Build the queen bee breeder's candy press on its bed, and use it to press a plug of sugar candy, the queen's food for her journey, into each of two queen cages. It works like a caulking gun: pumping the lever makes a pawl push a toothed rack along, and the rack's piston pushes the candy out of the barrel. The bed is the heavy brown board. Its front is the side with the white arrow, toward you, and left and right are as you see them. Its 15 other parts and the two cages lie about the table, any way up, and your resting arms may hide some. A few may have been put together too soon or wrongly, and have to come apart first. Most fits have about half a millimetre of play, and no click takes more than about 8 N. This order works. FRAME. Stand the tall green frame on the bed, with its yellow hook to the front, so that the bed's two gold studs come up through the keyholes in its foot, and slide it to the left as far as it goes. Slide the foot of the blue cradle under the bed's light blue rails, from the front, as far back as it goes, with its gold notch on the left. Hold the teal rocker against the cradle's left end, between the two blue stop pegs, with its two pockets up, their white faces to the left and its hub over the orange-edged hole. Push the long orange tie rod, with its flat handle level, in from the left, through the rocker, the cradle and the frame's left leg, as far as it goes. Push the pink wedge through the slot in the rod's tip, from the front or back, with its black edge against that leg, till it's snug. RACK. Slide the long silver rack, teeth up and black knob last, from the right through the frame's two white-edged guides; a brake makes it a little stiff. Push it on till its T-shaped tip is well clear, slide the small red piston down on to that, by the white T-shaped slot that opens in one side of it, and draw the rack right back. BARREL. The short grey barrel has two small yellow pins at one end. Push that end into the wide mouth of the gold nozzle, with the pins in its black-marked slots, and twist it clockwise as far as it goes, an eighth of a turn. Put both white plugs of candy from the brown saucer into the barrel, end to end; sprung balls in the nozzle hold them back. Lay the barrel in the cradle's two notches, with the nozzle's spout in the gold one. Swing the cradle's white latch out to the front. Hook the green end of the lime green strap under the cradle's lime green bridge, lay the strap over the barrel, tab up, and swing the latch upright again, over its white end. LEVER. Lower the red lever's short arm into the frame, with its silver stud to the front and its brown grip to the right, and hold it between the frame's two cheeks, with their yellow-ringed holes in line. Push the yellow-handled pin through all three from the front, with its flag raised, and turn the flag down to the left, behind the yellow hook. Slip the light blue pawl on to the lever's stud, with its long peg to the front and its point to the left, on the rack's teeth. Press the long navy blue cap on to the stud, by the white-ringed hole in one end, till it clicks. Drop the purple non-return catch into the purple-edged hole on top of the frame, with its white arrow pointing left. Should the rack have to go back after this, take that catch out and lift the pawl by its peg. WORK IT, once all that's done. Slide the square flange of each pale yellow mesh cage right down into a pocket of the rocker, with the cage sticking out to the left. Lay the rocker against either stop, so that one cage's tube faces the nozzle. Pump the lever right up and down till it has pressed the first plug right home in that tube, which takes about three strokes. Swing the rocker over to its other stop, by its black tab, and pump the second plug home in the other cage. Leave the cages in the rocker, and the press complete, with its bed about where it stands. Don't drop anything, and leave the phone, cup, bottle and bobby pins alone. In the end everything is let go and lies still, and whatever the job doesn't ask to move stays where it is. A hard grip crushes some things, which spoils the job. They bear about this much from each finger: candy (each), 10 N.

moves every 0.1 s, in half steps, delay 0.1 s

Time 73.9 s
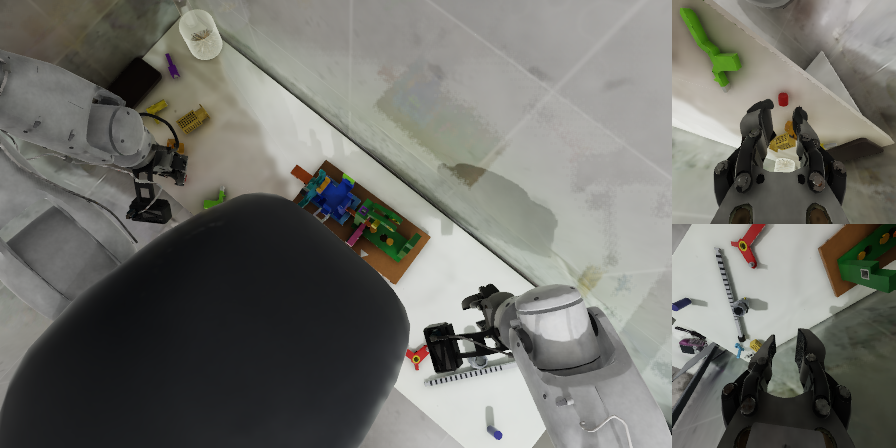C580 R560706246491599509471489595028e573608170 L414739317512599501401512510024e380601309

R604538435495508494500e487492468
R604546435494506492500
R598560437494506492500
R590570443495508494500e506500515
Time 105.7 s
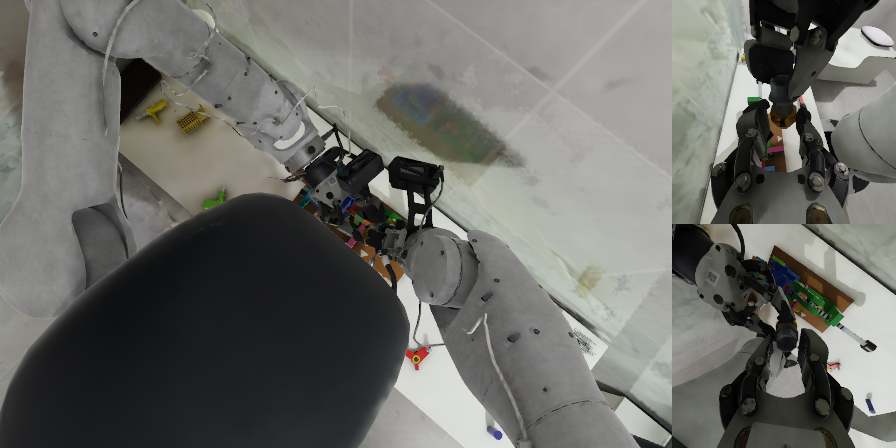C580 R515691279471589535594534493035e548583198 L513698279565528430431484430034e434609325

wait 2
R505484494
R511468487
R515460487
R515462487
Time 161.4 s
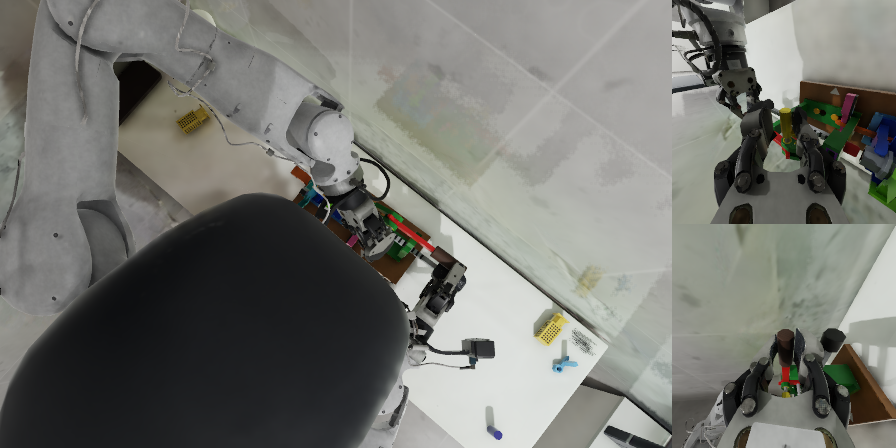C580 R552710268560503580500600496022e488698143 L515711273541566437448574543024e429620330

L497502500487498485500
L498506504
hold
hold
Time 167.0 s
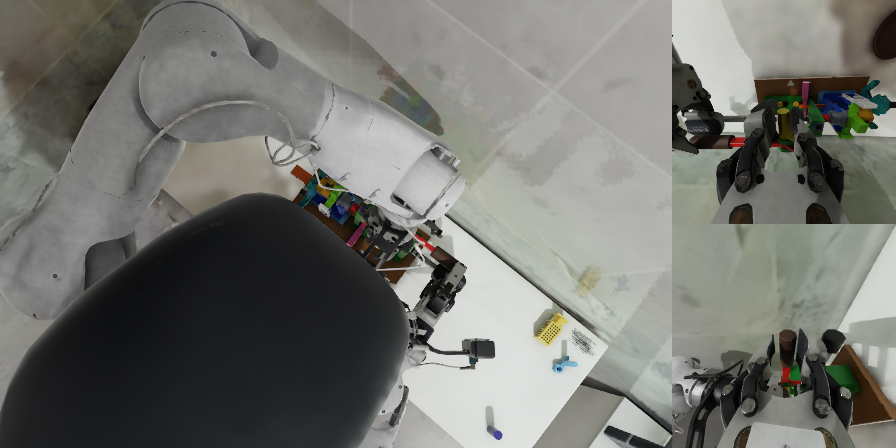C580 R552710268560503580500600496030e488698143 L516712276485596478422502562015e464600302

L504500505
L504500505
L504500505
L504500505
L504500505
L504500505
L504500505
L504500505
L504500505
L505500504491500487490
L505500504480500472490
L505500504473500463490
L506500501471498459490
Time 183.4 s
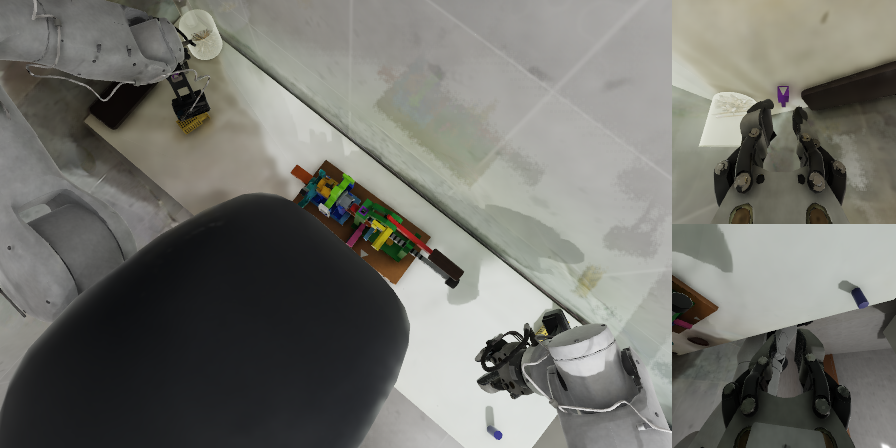C580 R562716222471596494536505407025e574616159 L406738377481591537409498459024e386615321

R532530435497564530500e475506449
R541530434496562522500
R537534429499566523500
R538538426501570522500e478484476
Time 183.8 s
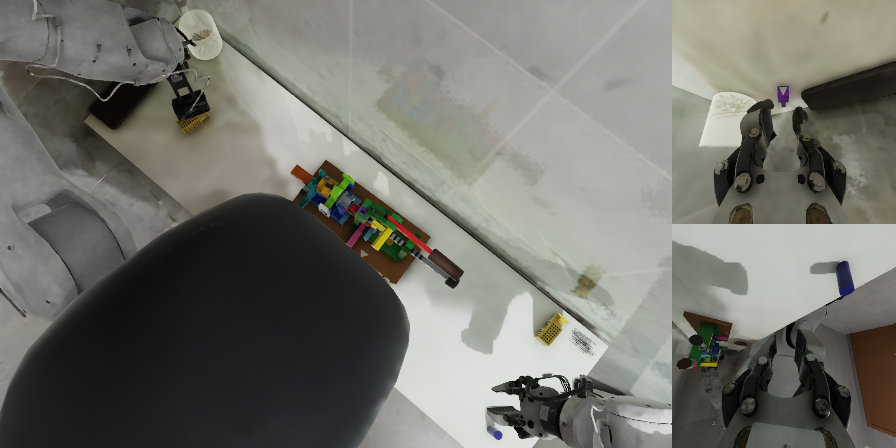C580 R568722209452587510489505401026e569620148 L406738377481591537409498459024e386615321

R539540418500568517500e483478490
R537542412496562515500
R526534427495548511500
R519526444497534507500
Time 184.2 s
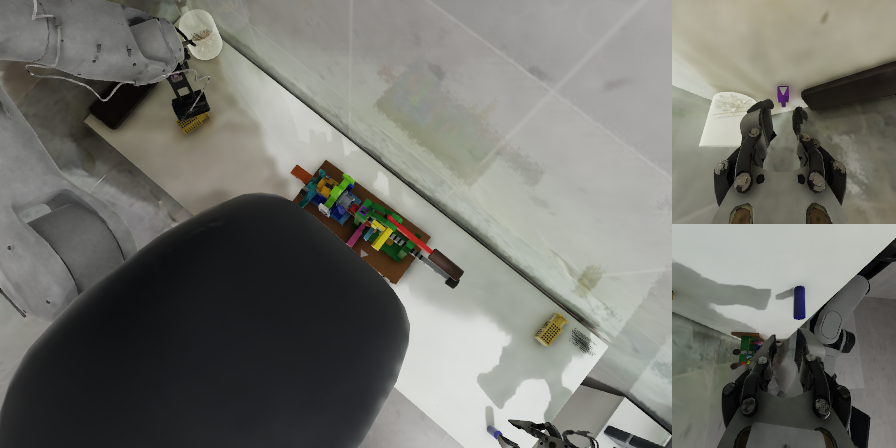C580 R575730194451580533446502416026e566618144 L406738377481591537409498459024e386615321

R509514469500516503500
R502506486
hold
hold
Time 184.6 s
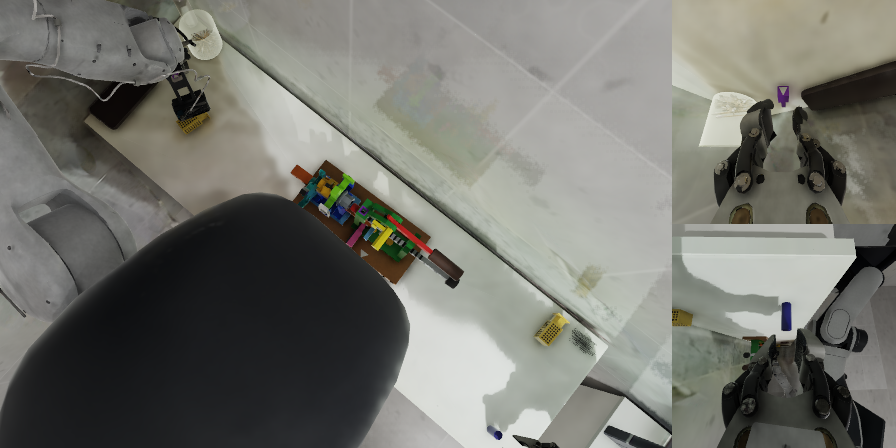C580 R576732189453580538437500422026e566618143 L406738377481591537409498459024e386615321

R494512505500504500500
R487522509501506502500
R483522510
R486520508
R489516505
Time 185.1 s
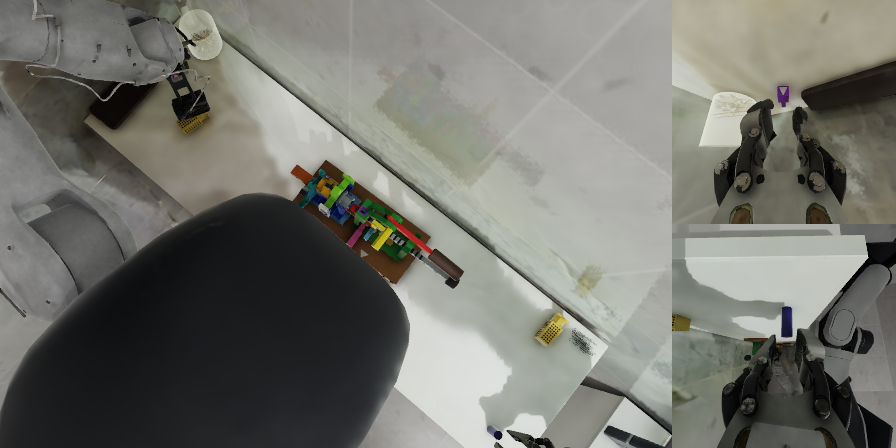C580 R574736191454579540435500424026e566620143 L406738377481591537409498459024e386615321

R492514506
R495508504
R497502502
R500500500499500498474
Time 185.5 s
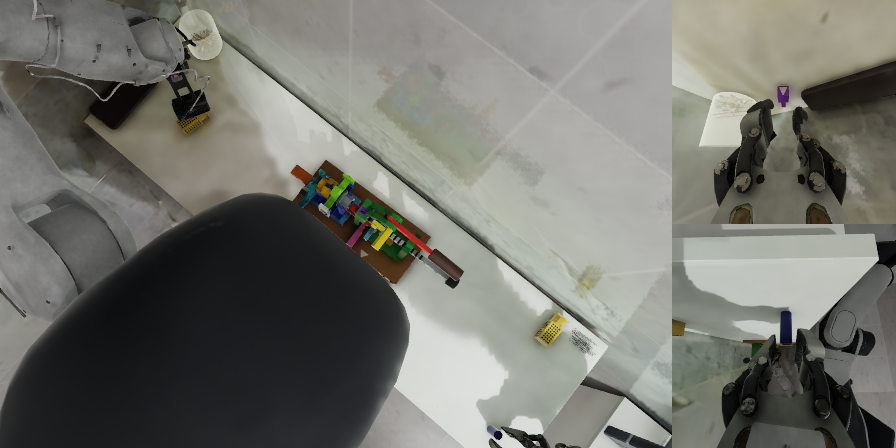C580 R573738191453579540435500424026e567622142 L406738377481591537409498459024e386615321

R500502500499500498474
R500500500500500500485
R500500500500500500485
R500500500500500500485
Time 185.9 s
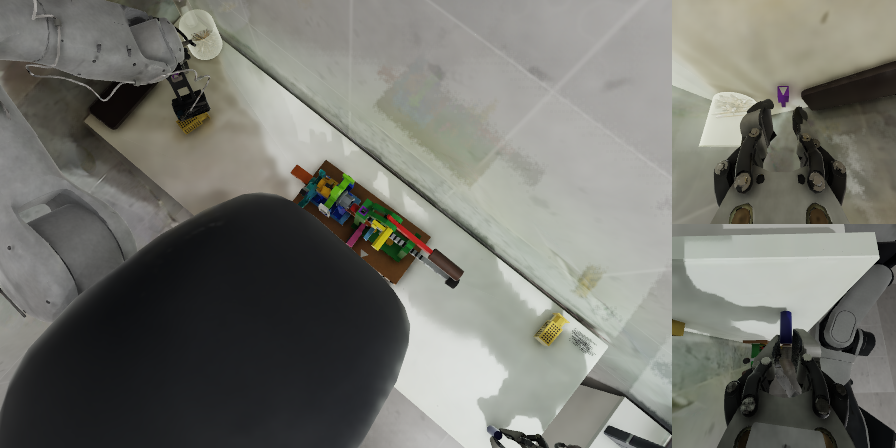C580 R573738191454579540435500424015e566621142 L406738377481591537409498459024e386615321

R500476500503500500490
R500452503506500498490
R473448534527498490490
R441454565550496484490
R414464579551496485490
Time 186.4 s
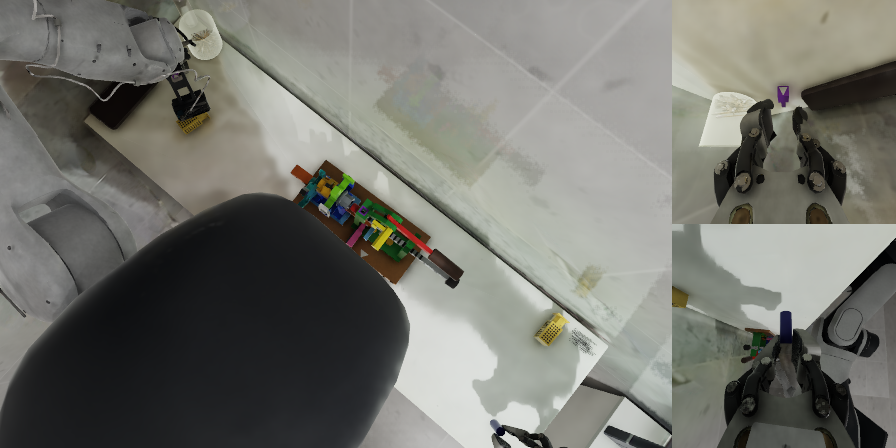C580 R570730197458575551437516424015e564616142 L406738377481591537409498459024e386615321

R413472585548498485490
R412476593546500485490
R409482593542500482490
R407484594540502481490
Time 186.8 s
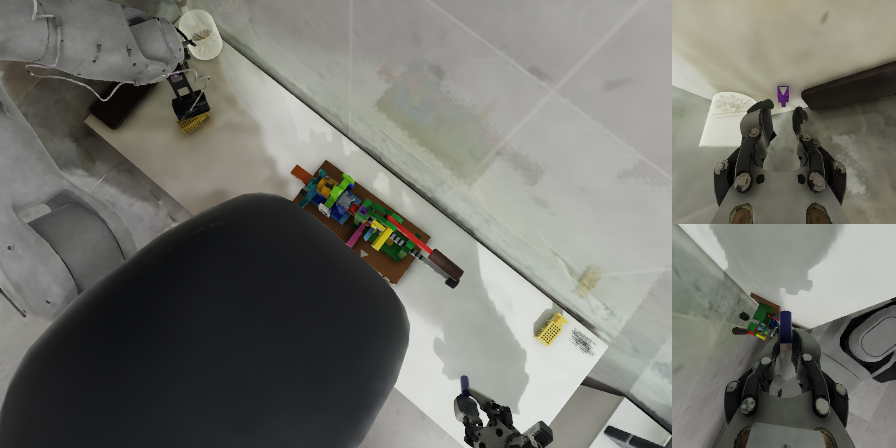C580 R554724215467558574443550435015e562617139 L406738377481591537409498459024e386615321

R407484594540502481490
R408484595540504481490
R410486597539506482490
R407488597538506480490
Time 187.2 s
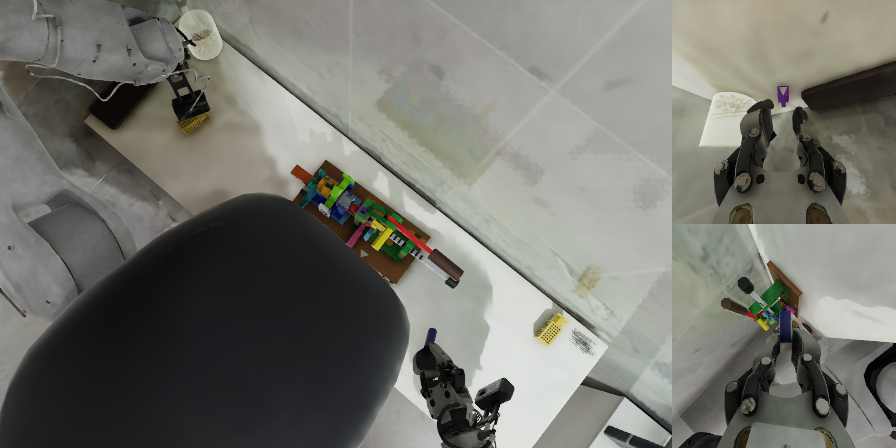C580 R537721235478539589453576455015e565632138 L406738377481591537409498459024e386615321

R411488599538508478490
R415488601538512478490
R418490601538514478490
R427492597537514476490
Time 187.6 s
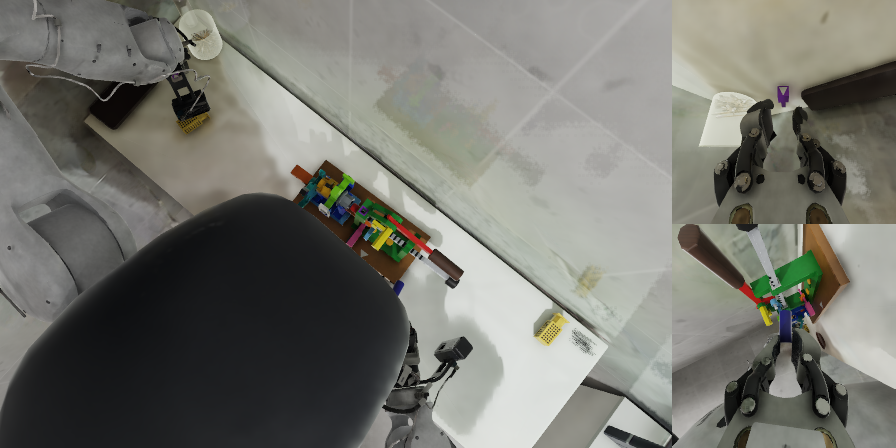C580 R520719256490515598468593482015e565664141 L406738377481591537409498459024e386615321

R437494594536516474490e410660540
R465498572528516477490e418614530
R493502549520516483490
R500504524510508490490
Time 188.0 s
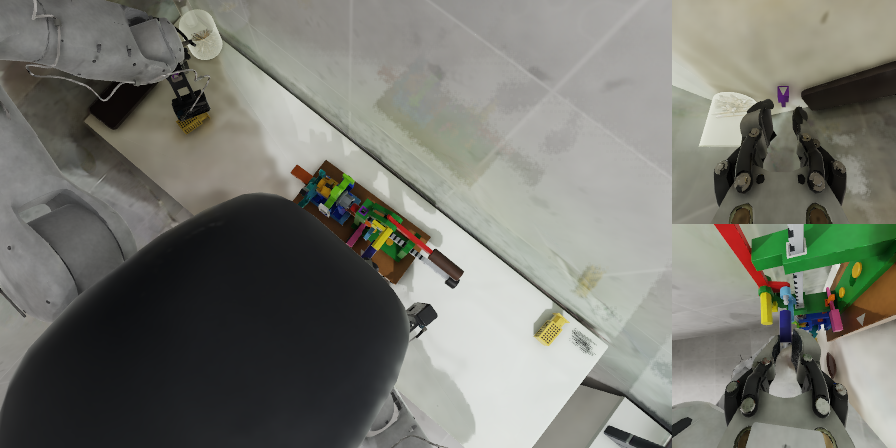C580 R510717273501493600485599507015e552691148 L406738377481591537409498459024e386615321

R501502509
hold
hold
hold
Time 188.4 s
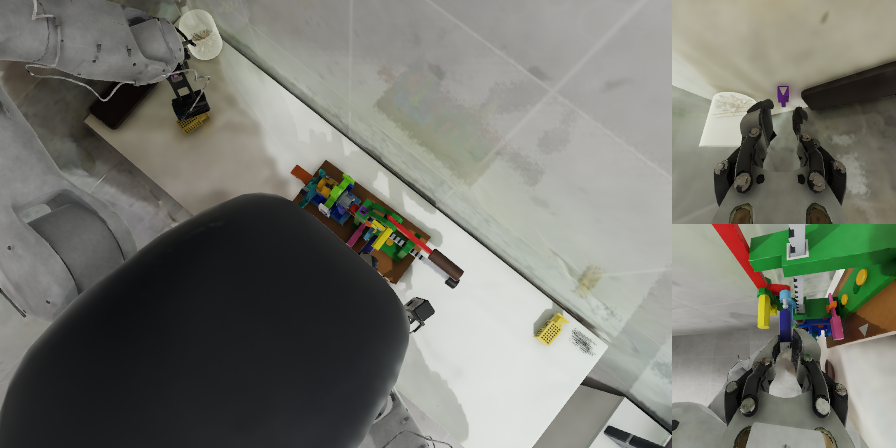C580 R510718275503490599488599510015e549695150 L406738377481591537409498459024e386615321

R504498502497500500490
R505500504493498500490
R504500502
hold
R502500503
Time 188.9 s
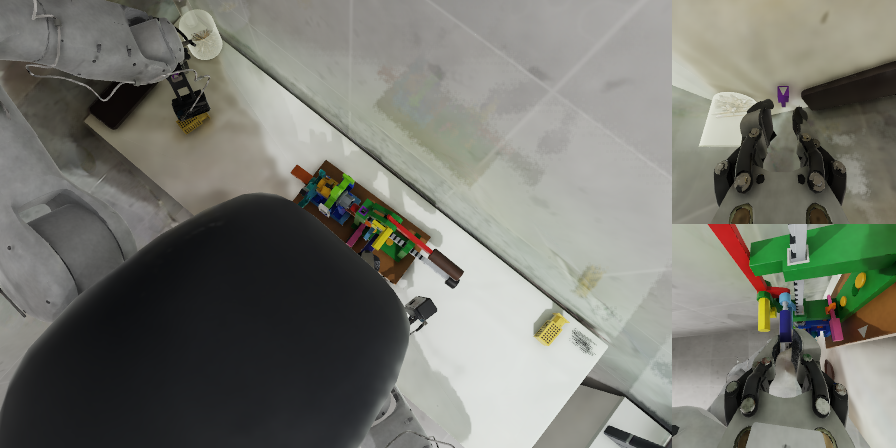C580 R511718275503493600487599508015e550694150 L406738377481591537409498459024e386615321

R505500506
R507500510
R507500510
R506500508
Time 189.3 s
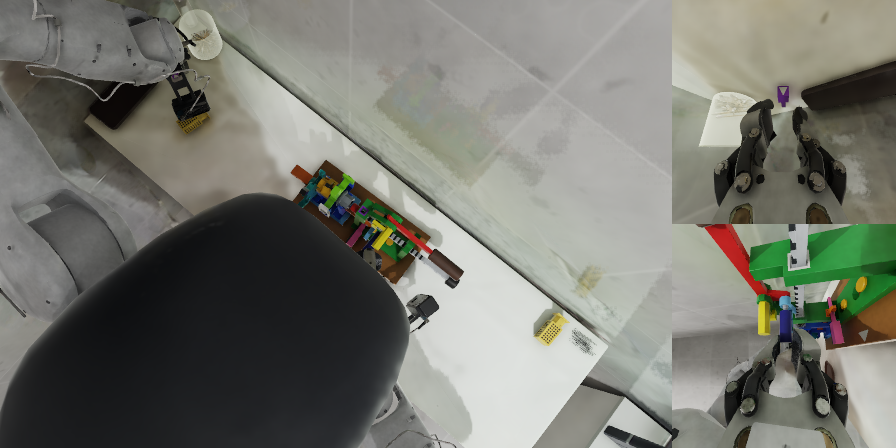C580 R512718276502493600487599507015e551694151 L406738377481591537409498459024e386615321

R506500508
R507500507
R507500507
R505500506
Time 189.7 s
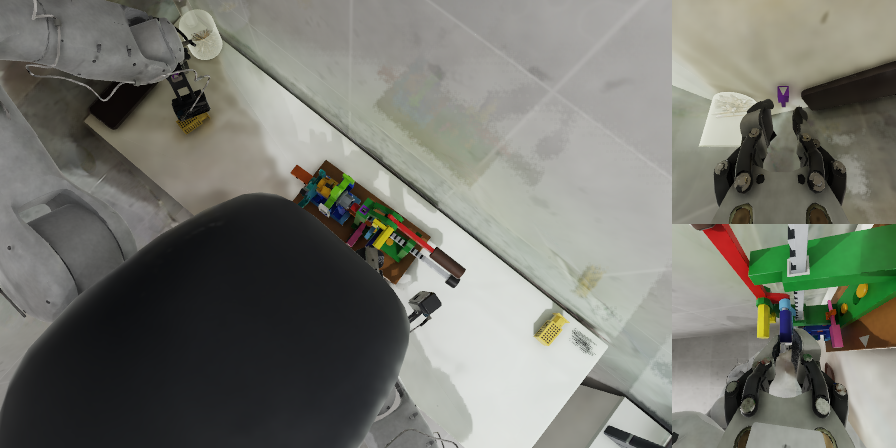C580 R513718277502493600487599507015e551694151 L406738377481591537409498459024e386615321

R502500503
hold
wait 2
R501500502500500500514
R500500500500500500505
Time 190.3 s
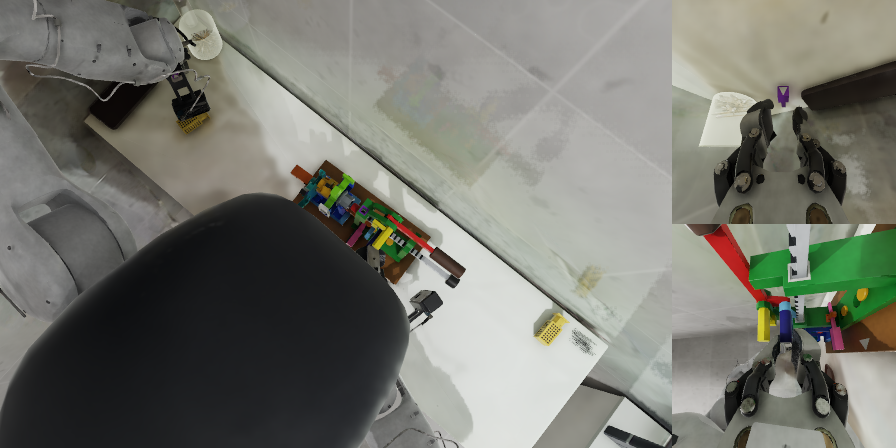C580 R513718278502493600487599507016e551694152 L406738377481591537409498459024e386615321

hold
hold
hold
hold
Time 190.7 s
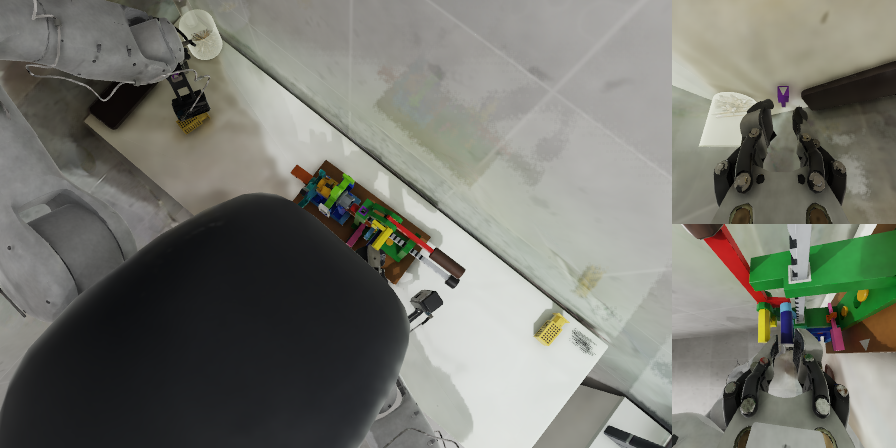C580 R513718278502493600487599507020e551694152 L406738377481591537409498459024e386616321

hold
L499512506
L495526511502500499500
L494532512
L491530509
L493524507
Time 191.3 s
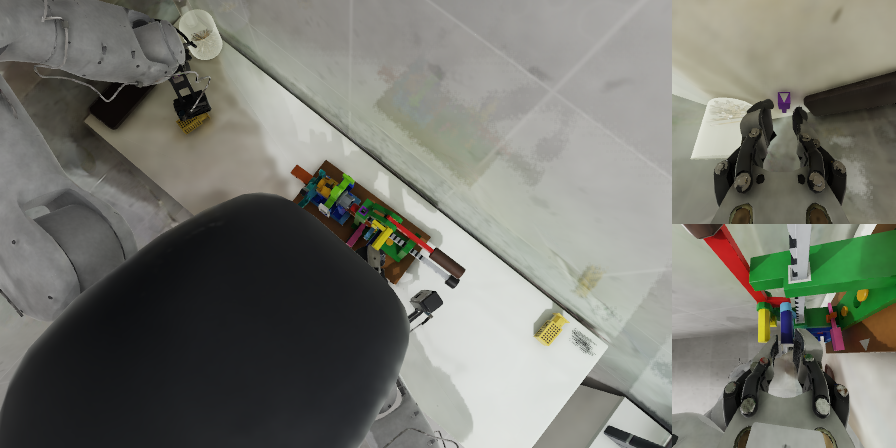C580 R513718278502493600487599507020e551694152 L406742379482591537409499459024e387618323

L494520505
L497510502
hold
L503500500500502500475
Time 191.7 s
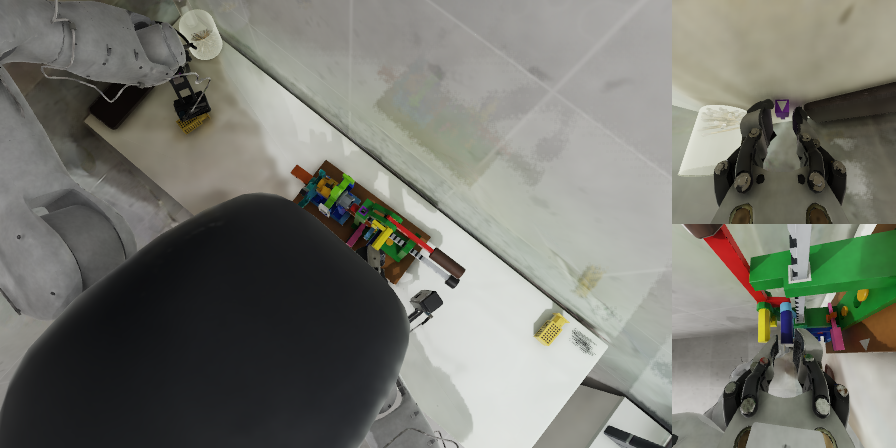C580 R513718278502493600487599507020e551694152 L405745380482591537409498459024e388621324

L503500500500502500475
L502500499500500500485
L500500500500500500485
L500500500500500500485
R500502480 L502474499498498497490
R500504458 L502446499495498496490
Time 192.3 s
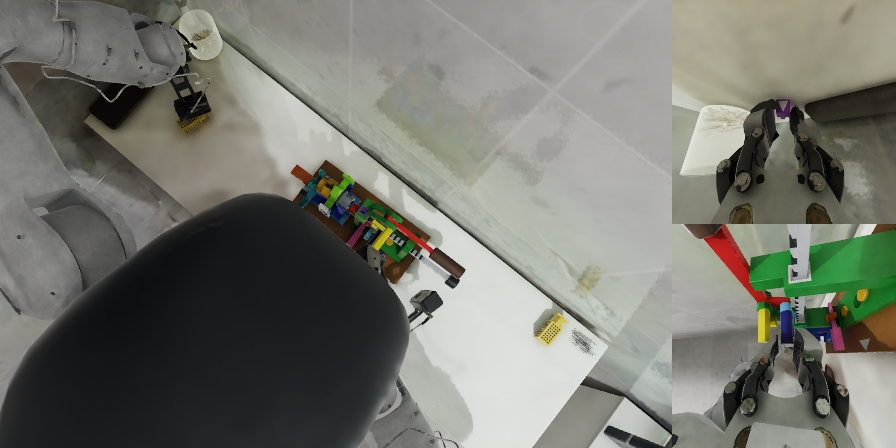C580 R513718277503493600488599508020e551693151 L405744380482591537409499459016e387619323

R500508448495502486500 L522416486483490487490
R503506449490504473500 L541398471470484479490
R514502458486506453500 L565396461471484477490
R525502467480506438500 L574406449473486480490
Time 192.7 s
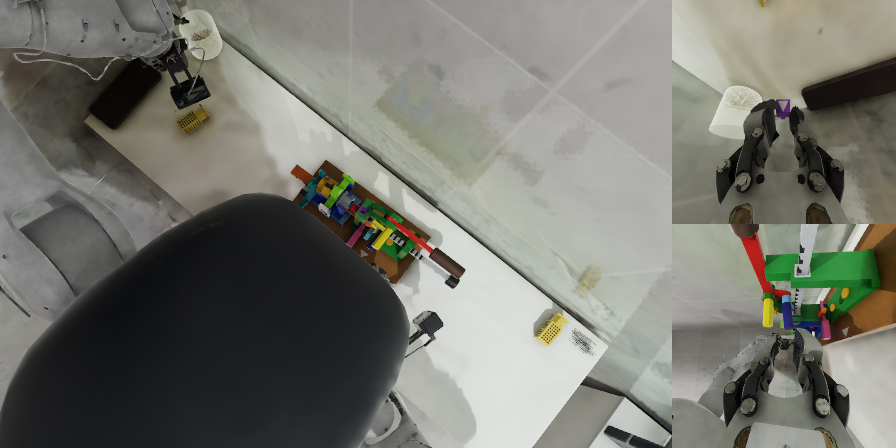C580 R514719268504497600504600503020e553688145 L411729373490598519412500452016e385609318

R538498470478506432500 L585422434474488481490e535432477
R545494473478504432500e520450476 L590430433477490482490e549432479
R549496475478500432500e521446478 L586440428478492486490
R550498477477498433500 L590446426478492486490
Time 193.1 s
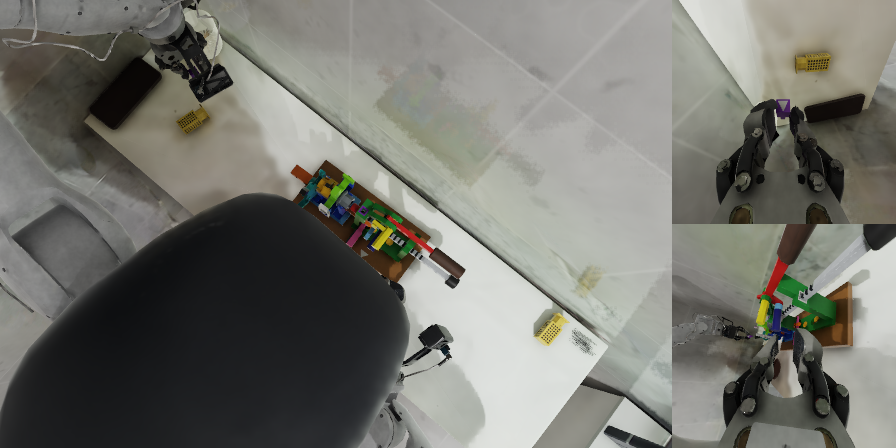C580 R522719262509510599551585486020e558678141 L429713359502600500418502443016e391597313

R554502476474496433504 L597450423477492485490e543460484
R556502479474492433500 L599454422477492485490e557456484
R562506480474490433505 L594462422479494488490
R565506481474488433500 L595466420478494486490
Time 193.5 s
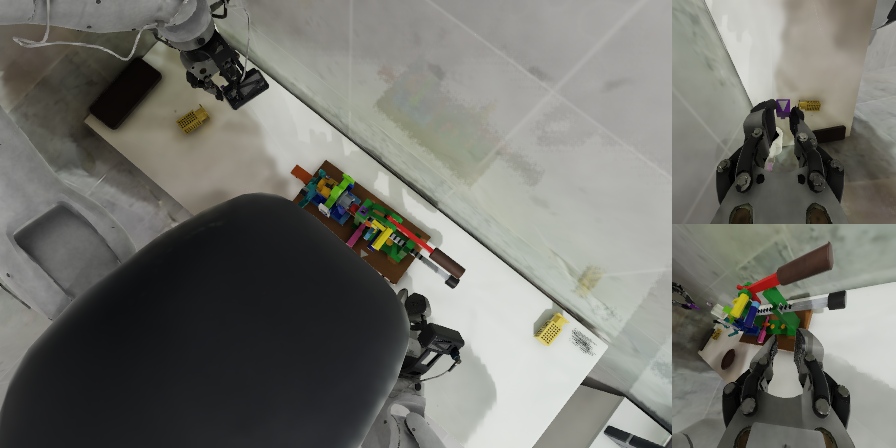C580 R533721256514524596586546476024e563666139 L449703343515597483422501437016e399589310

R566508482472486434500 L595470420478492486490
R569508483471484435500 L596474418476492488490e559476490
R572506483471482435500 L595480417476494488490e564480493
R572504483471480435500 L596484418476492488490
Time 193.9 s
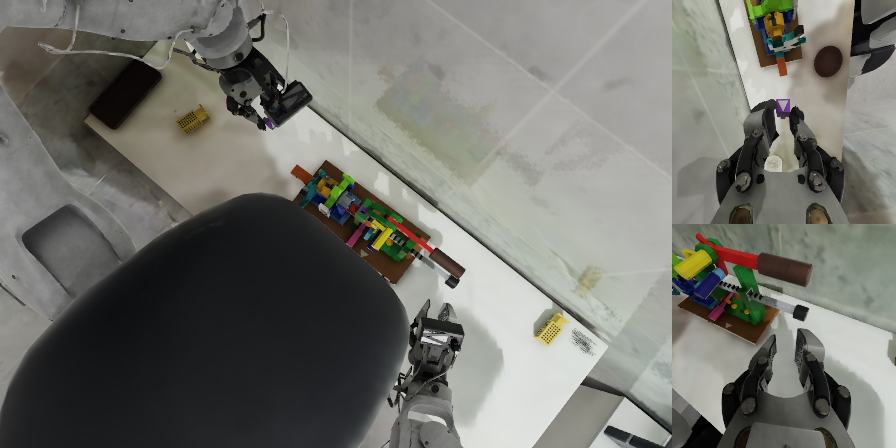C580 R545724252518537591598495483026e567654139 L470697326527591468427497432016e408586309

R572502483469478436505 L599490414475490486490
R572498483468476439505 L600494416474492484490
R570494484467474440505 L597504416468490483490
R570492481467472440500 L601514418464488481490
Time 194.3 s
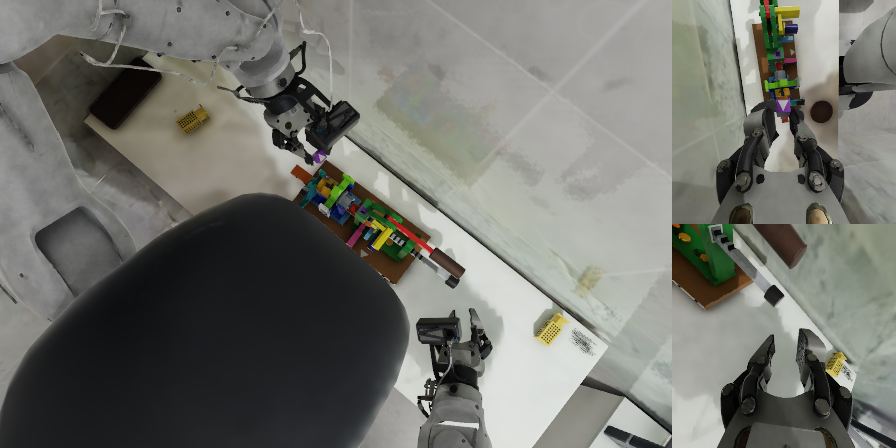C580 R559725248522550584587450507030e568642139 L491694309540579454432492427016e419587311

R566488482468470442500 L591536427460484482490e534576564
R564490479466468443500e503438518 L582552436456482480490e528606576
R560490481465466444500e504438522 L549558462461484484490
R554496479461464446500 L523558484469486488490
